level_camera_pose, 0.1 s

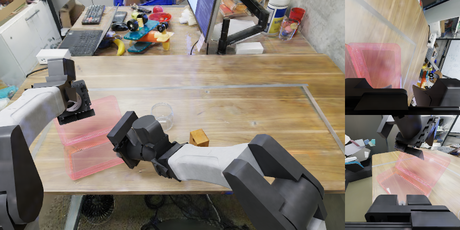R -171 582 378, -83 40 39, 42 -1 91, 0. L -281 496 535, -29 72 63, -29 -69 66, 61. Camera 631, -1 73 68, 100 1 0
R457646344417540539542499591000 L430624384471572563471431566061

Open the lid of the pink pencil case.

R459640344418542539543500590000 L431618380472571564473430566060
